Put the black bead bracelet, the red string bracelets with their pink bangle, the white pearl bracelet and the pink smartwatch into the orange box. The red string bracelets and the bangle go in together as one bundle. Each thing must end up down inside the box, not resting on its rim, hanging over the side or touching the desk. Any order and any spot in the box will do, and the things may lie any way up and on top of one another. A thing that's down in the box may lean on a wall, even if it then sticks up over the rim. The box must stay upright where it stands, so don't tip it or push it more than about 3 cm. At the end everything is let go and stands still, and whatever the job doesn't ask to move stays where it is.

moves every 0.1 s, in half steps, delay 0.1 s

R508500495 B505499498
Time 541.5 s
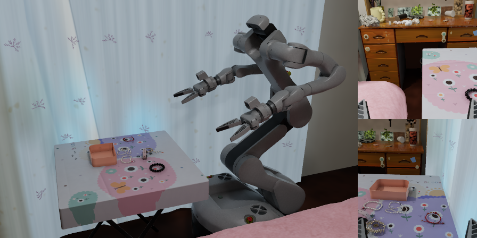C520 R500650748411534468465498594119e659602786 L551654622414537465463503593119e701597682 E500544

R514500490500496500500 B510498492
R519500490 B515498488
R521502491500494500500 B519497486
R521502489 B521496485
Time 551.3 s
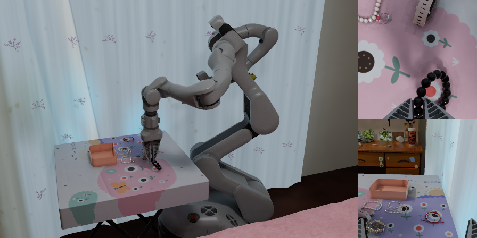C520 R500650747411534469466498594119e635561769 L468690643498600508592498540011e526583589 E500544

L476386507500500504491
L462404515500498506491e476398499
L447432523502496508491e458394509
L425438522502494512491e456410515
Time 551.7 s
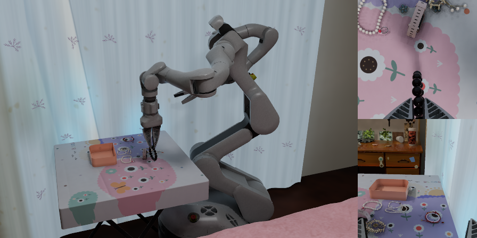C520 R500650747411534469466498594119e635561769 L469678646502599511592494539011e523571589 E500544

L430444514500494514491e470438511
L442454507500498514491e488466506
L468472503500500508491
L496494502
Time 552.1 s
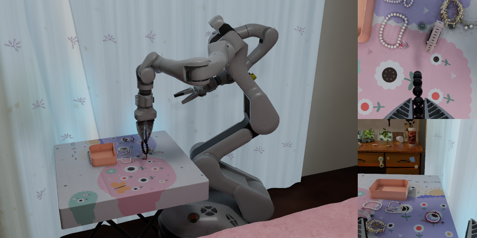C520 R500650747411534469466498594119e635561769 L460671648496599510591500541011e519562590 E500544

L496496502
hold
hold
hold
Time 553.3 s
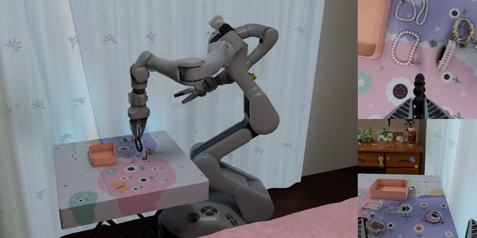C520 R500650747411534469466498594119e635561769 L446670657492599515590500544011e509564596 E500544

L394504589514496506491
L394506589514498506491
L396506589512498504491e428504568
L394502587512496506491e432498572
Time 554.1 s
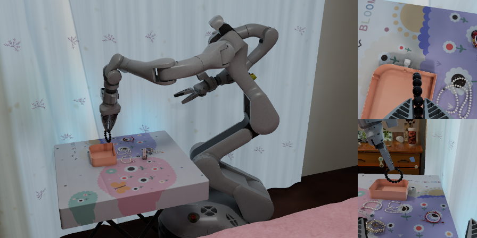C520 R500650747411534469466498594119e635561769 L406676686483594529587500549011e485570619 E500544

L484596500
L478584487
L465570479
L464556483
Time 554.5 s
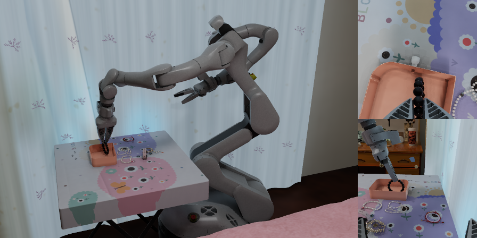C520 R500650747411534469466498594119e635561769 L400692684484594530587499549011e482577625 E500544

L474554487
L482552492
L486548494
L496528500500500500514
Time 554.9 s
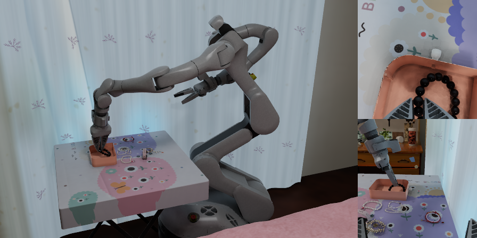C520 R500650747411534469466498594119e635561769 L395701681483594530587500550011e480581632 E500544

L502510502500500500514
L502502500500502500512
hold
hold
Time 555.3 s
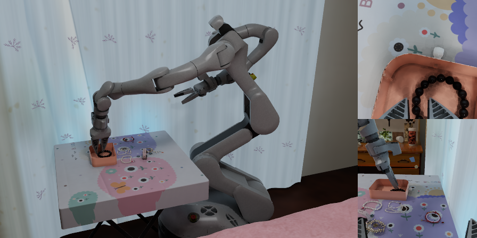C520 R500650747411534469466498594119e635561769 L395702682484594530587499549022e480582633 E500544

L502502498
hold
hold
hold
hold
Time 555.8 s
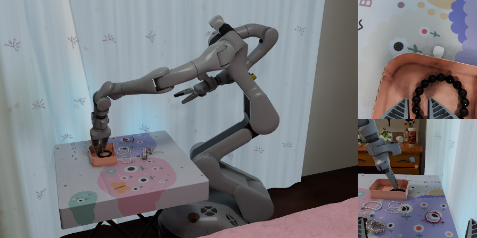C520 R500650747411534469466498594119e635561769 L395703681484594530587500549022e480581632 E500544

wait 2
L500476500
L500452500
L508426494
L516410492
L553440479488518498500
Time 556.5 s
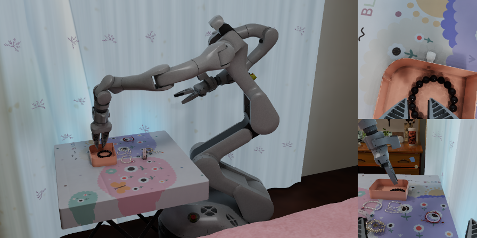C520 R500650747411534469466498594119e635561769 L398691681485594530588499548022e481576627 E500544

L585474468478536495500
L605496465476542495500
L611502463478542497500e527484453
L613508465478542495500e527490457
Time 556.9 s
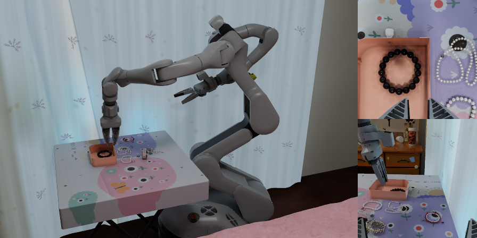C520 R500650747411534469466498594119e635561769 L419689675494598517598502520022e485569619 E500544

L613514467478538493500
L581508476484528496500
L550500483490520498500
L520496492496510500500
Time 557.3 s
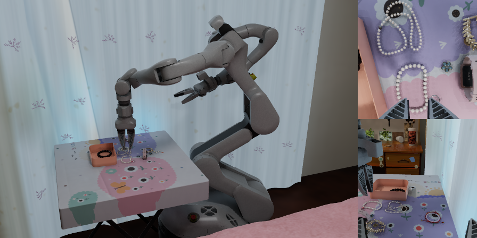C520 R500650747411534469466498594119e635561769 L437692669501600506600499498022e488568614 E500544

L504496500
L496498500
L496498500
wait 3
L498520514
L497542530
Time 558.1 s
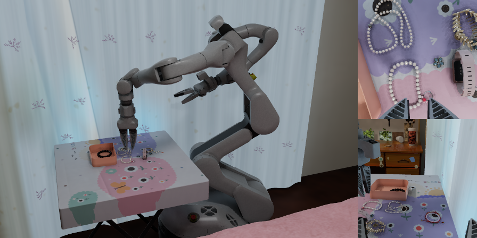C520 R500650747411534469466498594119e635561769 L437693669500600505600500497022e488569615 E500544

L505566530
L507580522
L508564514
L508542508
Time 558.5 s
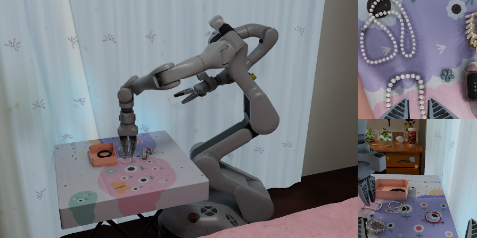C520 R500650747411534469466498594119e635561769 L437705673500600505600500497022e486574619 E500544

L504518504
L502508502
hold
hold
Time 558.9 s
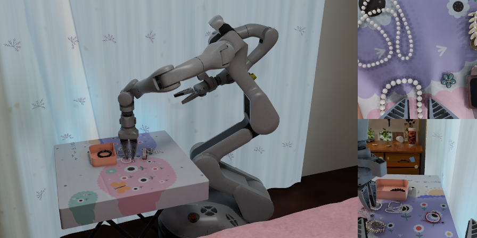C520 R500650747411534469466498594119e635561769 L437708674501600505600499497022e485577620 E500544

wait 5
L502502500
L502506500
L502504500498500500484
L502502500498500500484
L502502498500500500495
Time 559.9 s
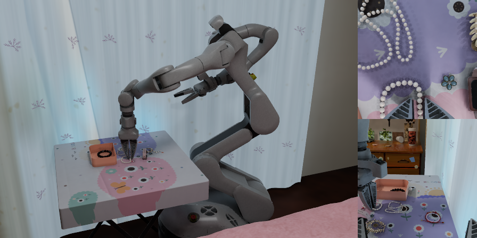C520 R500650747411534469466498594119e635561769 L438708674500600505600500497005e485577620 E500544

hold
hold
hold
hold
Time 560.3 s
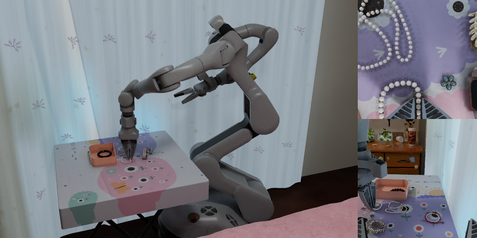C520 R500650747411534469466498594119e635561769 L438708674500600505600500497005e485577620 E500544

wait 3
L502476500
L502450500
L498406500
L494374500
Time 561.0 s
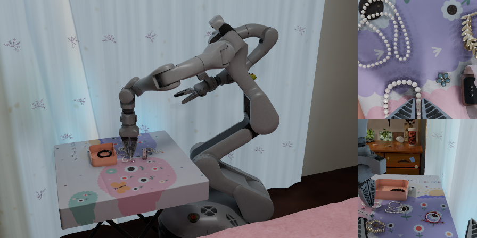C520 R500650747411534469466498594119e635561769 L439700674501600505600499496005e486572618 E500544

L478364503
L468370507502498502500
L454416513506494502500
L444458515508492502500
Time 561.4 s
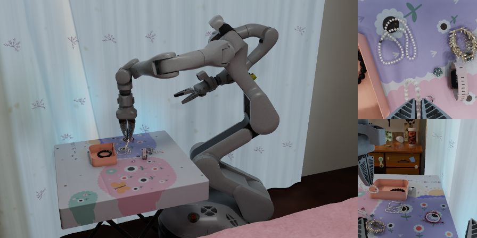C520 R500650747411534469466498594119e635561769 L433677675500600506600500499005e487561616 E500544

L468486511506496500500
L492494508
L504498506
L502498506
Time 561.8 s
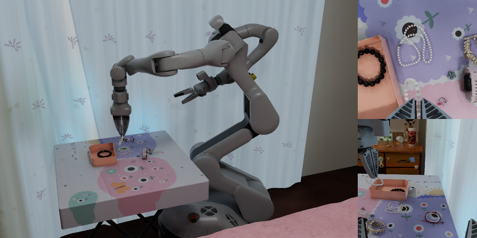C520 R500650747411534469466498594119e635561769 L429676676499600509600500501005e486560617 E500544

L502498506
L502498506
L502498504
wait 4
L474500505502496500500
L450500513506494500500
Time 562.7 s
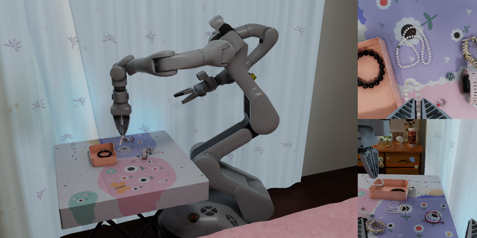C520 R500650747411534469466498594119e635561769 L427675676500600510600500502005e485560620 E500544

L415502522512490500500
L389506529514486500500
L379508533514486500500
L379508537516486500500
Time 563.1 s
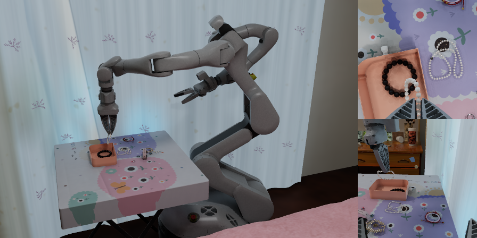C520 R500650747411534469466498594119e635561769 L406675681498598519599500511005e480564631 E500544

L409532530512490500500
L439558524508492500500e477540621
L484578516
L514586512
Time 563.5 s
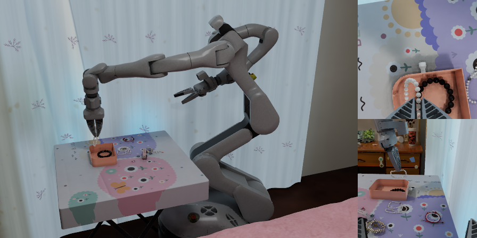C520 R500650747411534469466498594119e635561769 L393683686496597526599500517005e475570647 E500544

L534578505
L544566503
L534556495
L524552493
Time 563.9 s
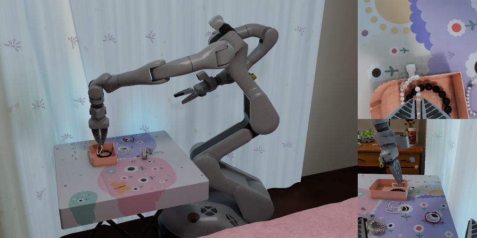C520 R500650747411534469466498594119e635561769 L399696688496597526599500516005e476576645 E500544

L514530492500500500516
L506512494500500500516
L500504492498498500510
L500502496
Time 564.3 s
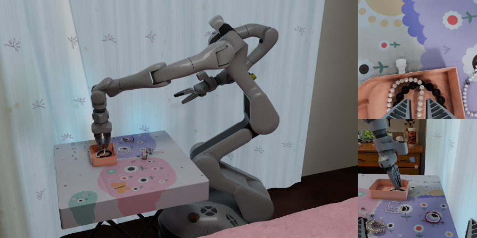C520 R500650747411534469466498594119e635561769 L401700688496596526599500516019e476578643 E500544

L500502496
L498502496
L498502496
hold
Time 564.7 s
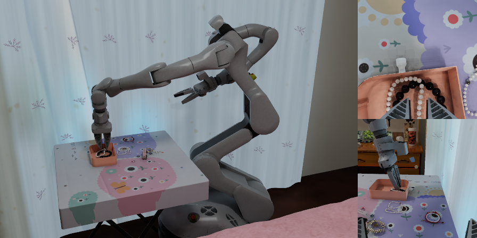C520 R500650747411534469466498594119e635561769 L401700687496597525599500517019e476578643 E500544

hold
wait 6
L500474500
L500448500
L512430516502502500540
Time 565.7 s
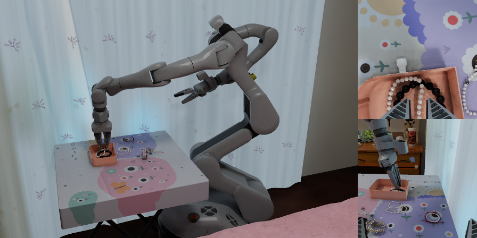C520 R500650747411534469466498594119e635561769 L401696687496597525599500517019e477576641 E500544

L523424535504502500540
L544456571506502500540
L560490596506502502522
L577512610506502500511
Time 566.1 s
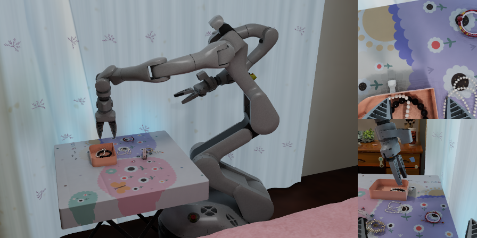C520 R500650747411534469466498594119e635561769 L408686701495596528599501515074e477572637 E500544

L581518610506502498500
L579520608506504498500
L577518608506504500500
L562514584504504500500e502544516
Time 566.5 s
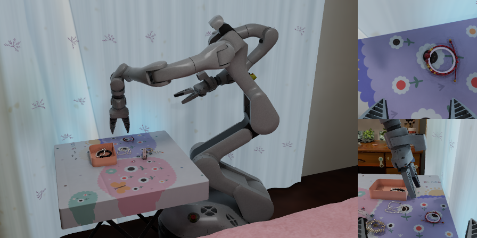C520 R500650747411534469466498594119e635561769 L422689722494595532599501515075e478577638 E500544

L549512559504504498500e502536514
L529512529
L512504512
L502500504
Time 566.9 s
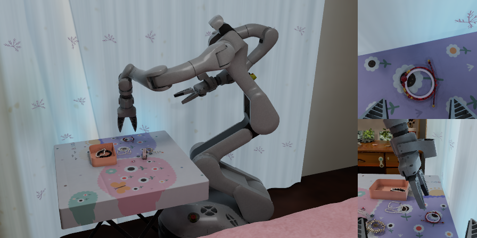C520 R500650747411534469466498594119e635561769 L428691729495594534599500513075e478582641 E500544

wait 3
L499512520
L497526536
L497548548
L499568550
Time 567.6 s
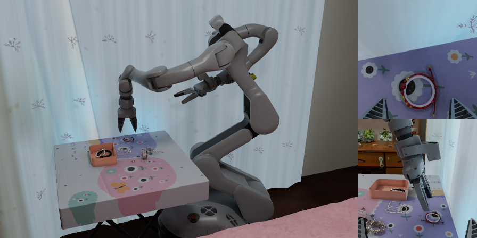C520 R500650747411534469466498594119e635561769 L427696735495594534599500513075e477584645 E500544

L503564534
L506550516
L502532504
L500518502
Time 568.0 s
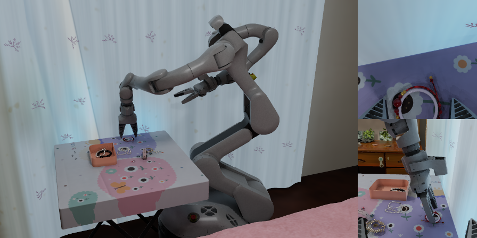C520 R500650747411534469466498594119e635561769 L428706739496594534599500513075e478589652 E500544

L500510500
L500510500
L500508500500500500470
L498504500500500500470
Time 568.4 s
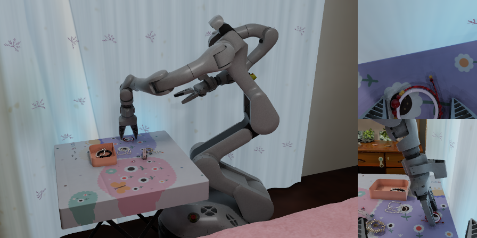C520 R500650747411534469466498594119e635561769 L428707739496594534599499513059e478590653 E500544

L498502500500500500487
L500502500500500500492
L500502498500500500492
L500502498500500500492
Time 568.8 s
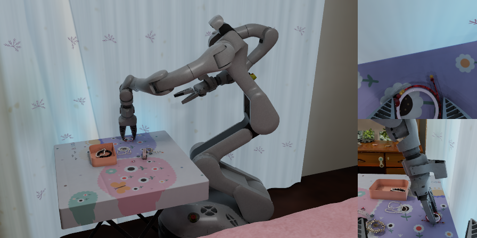C520 R500650747411534469466498594119e635561769 L427707739496594534599500514055e478589652 E500544

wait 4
L500484500
L500466500
L498436498
L498416498
L487416480
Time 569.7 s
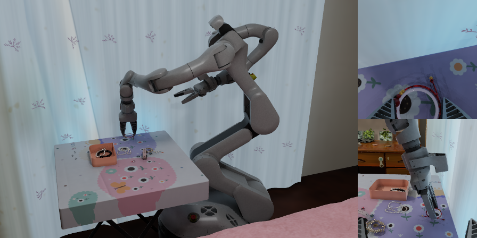C520 R500650747411534469466498594119e635561769 L428697740496594534599499513055e477586650 E500544

L479426463498498500490
L473456457496494500490
L475478463
L489492478
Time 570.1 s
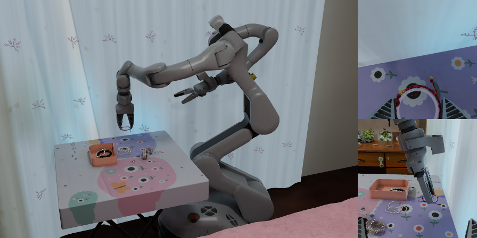C520 R500650747411534469466498594119e635561769 L424687733496594533599499515055e476579646 E500544

L494496490
hold
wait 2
L491500480500498500490
L479500459498496500490
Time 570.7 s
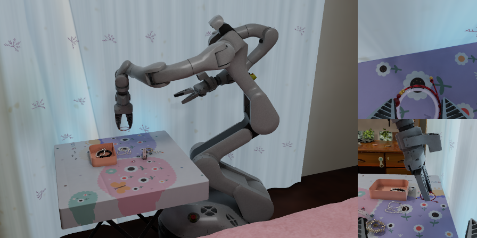C520 R500650747411534469466498594119e635561769 L423687730495594533599499516055e476578644 E500544

L462502427496492500490
L446502405496488500490
L437502388496486500490
L435500384494488500490
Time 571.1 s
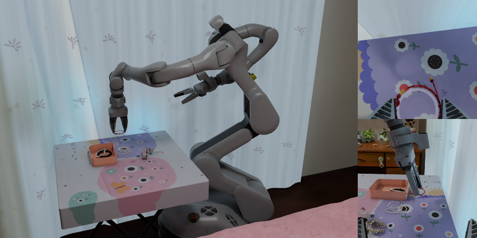C520 R500650747411534469466498594119e635561769 L414688713494595530597499523054e477576639 E500544

L435500384494488500490
L435498386496486500490
L443508399496488500490
L450520413496490500490
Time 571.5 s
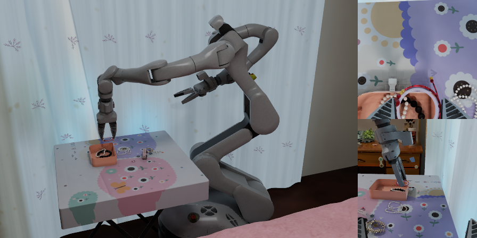C520 R500650747411534469466498594119e635561769 L402689691493596526595499531054e478575637 E500544

L471542451498494500490e500528514
L490562484e500542518
L508562502
L504542504
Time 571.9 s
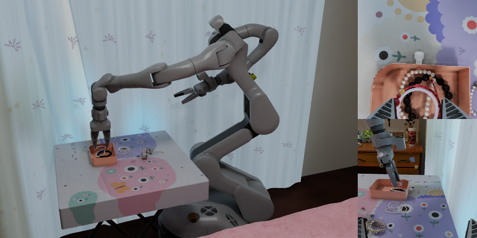C520 R500650747411534469466498594119e635561769 L399699684492597524594499534054e477578639 E500544

L498518502500500502515
L500504502500500502515
L500500500500500500512
hold
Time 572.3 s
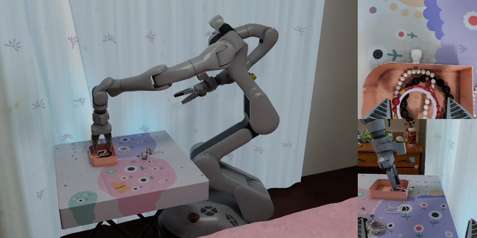C520 R500650747411534469466498594119e635561769 L399701684492597524594500533067e477580640 E500544

hold
hold
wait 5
L500476500
L500452500
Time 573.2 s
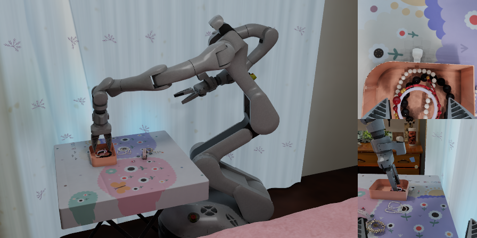C520 R500650747411534469466498594119e635561769 L399700685492597525594499533067e478579638 E500544

L512428492500500500479
L530416489498502500479
L569444476496508500491
L601476469496514500500
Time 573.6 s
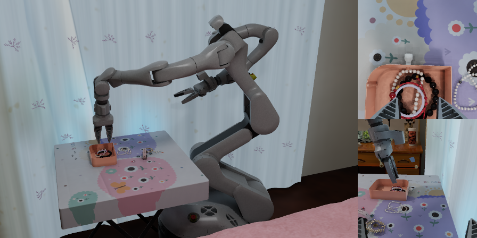C520 R500650747411534469466498594119e635561769 L406686684493597524596500529045e481573628 E500544

L621496459494514498500
L625502457494514498500
L627504459494514498500e562506420
L629506461494514498500e564508428
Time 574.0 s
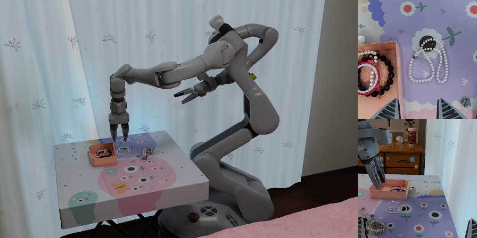C520 R500650747411534469466498594119e635561769 L430685678496598521598501517045e491571611 E500544

L627510463494514498500
L617508463494514498500
L585504470496510498500
L557502479496506500500
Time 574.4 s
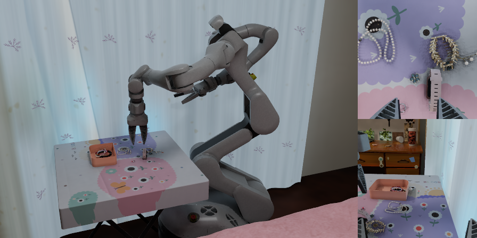C520 R500650747411534469466498594119e635561769 L453686672499598518600499507045e501571601 E500544

L528502487
L508502492
L500502494
L500502496
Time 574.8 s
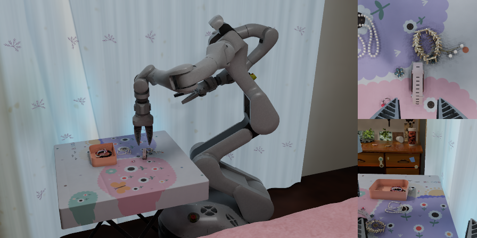C520 R500650747411534469466498594119e635561769 L457686671500598517600500505045e504571598 E500544

L500502496
L500502496
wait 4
L500512518500502500500
L497522536500504500500
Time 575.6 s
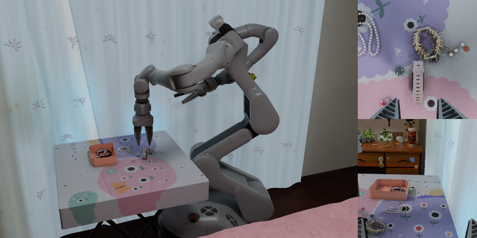C520 R500650747411534469466498594119e635561769 L456687672499599517600500506045e503572599 E500544

L501546538502506498500
L503566530
L504560518
L506544510
